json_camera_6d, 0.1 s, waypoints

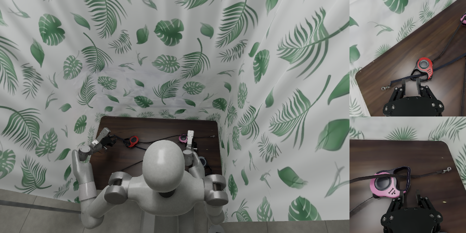R 131 198 1410, 19 -26 95, 98 3 -19, 29. L -430 154 1295, 40 -24 88, 78 60 -19, 25. Camera 1388, 2 -51 -86
{"right": {"position": [0.131, 0.198, 1.410], "rotation": [-0.018, -0.964, -0.265, 0.981, 0.034, -0.191], "gripper": 0.029}, "left": {"position": [-0.430, 0.154, 1.295], "rotation": [0.482, -0.763, -0.430, 0.779, 0.598, -0.189], "gripper": 0.025}}

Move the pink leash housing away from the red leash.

{"right": {"position": [0.131, 0.198, 1.410], "rotation": [-0.018, -0.964, -0.265, 0.981, 0.033, -0.190], "gripper": 0.028}, "left": {"position": [-0.421, 0.168, 1.310], "rotation": [0.724, -0.589, -0.360, 0.555, 0.807, -0.203], "gripper": 0.024}}
